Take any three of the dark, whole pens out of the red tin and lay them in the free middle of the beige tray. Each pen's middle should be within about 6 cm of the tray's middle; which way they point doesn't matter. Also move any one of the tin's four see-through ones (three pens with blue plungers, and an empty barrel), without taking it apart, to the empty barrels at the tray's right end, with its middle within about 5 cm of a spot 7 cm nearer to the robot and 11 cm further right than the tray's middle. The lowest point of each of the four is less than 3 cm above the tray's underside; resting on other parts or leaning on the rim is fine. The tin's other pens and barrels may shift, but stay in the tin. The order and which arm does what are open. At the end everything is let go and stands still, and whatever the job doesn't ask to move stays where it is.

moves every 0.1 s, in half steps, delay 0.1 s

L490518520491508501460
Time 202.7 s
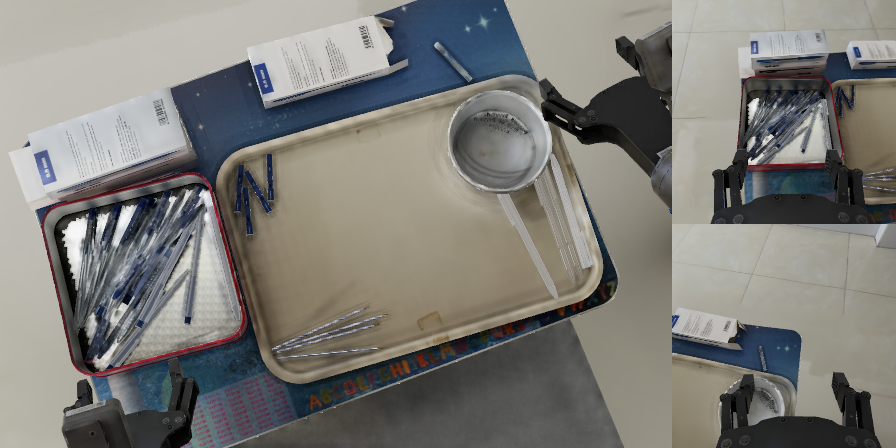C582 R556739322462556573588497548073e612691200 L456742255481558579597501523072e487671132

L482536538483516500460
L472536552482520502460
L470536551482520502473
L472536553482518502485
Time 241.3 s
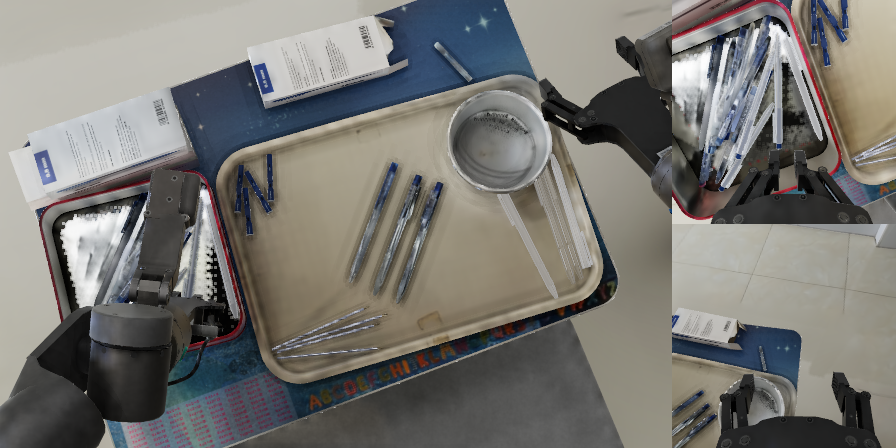C582 R556739322462556573588497548073e612691200 L464773273503597525599500487014e419665205

L488502491
L490502492
L494502493502498501500
L497502497
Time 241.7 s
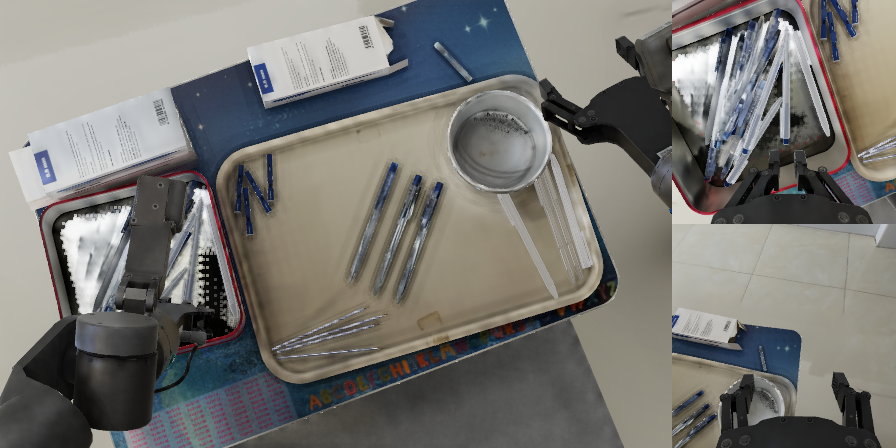C582 R556739322462556573588497548073e612691200 L462774272503597525599500488014e418664204

L501502496
hold
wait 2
L501518503
L502536507
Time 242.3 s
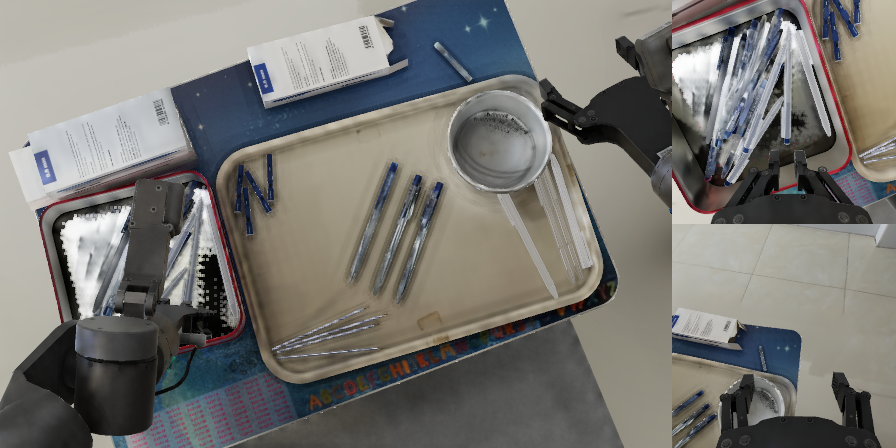C582 R556739322462556573588497548073e612691200 L462774272503596526599500489014e419664203

L502544507
L502544507
L500542504
L501538503
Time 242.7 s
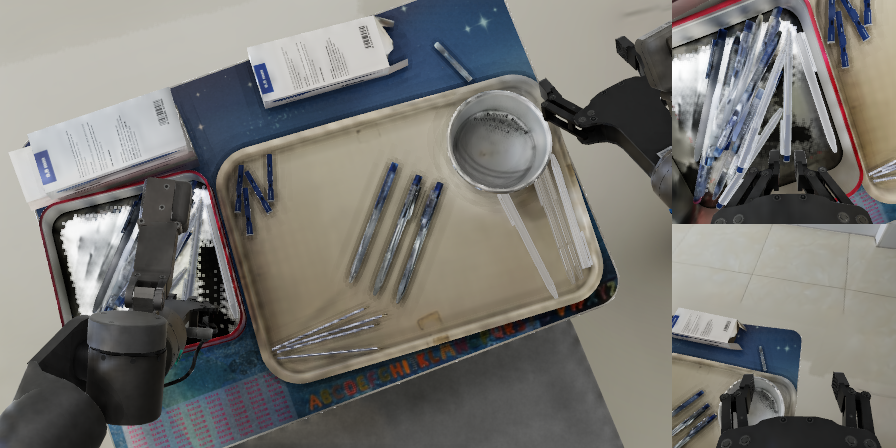C582 R556739322462556573588497548073e612691200 L462782274503596526599500488014e421668206

L499530502
L499522502
L498514499
L498510499
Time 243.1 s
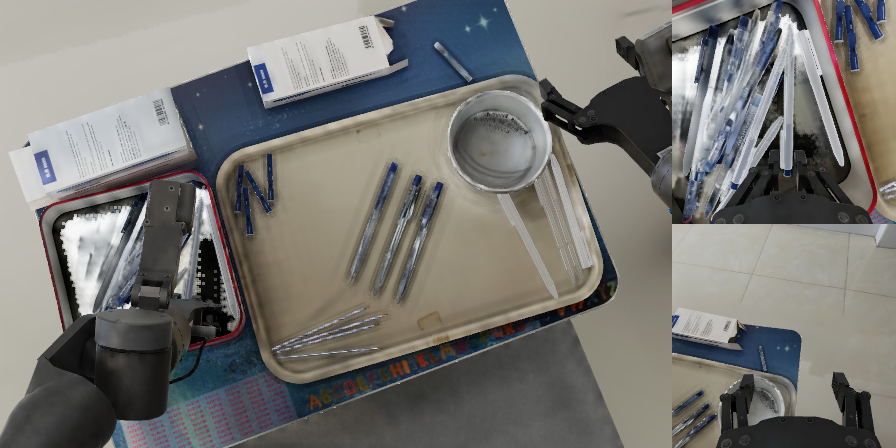C582 R556739322462556573588497548073e612691200 L462787274503596526599500488014e423670208

L500506500500498500495
L500504500500498500495
L501502498498500499493
L500502500498500499495
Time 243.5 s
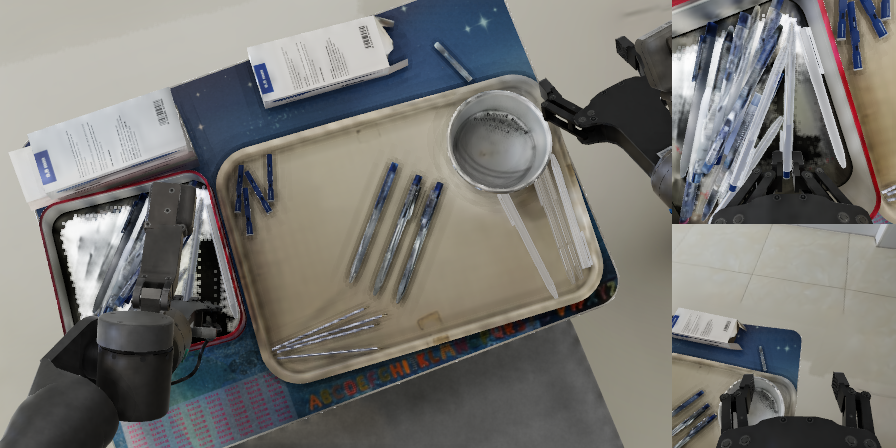C582 R556739322462556573588497548073e612691200 L462788274503597526599500489008e424671208

L501492496500500500495
L503480491500500500495
L503454491500500500495
L502432501501500498504e480478469
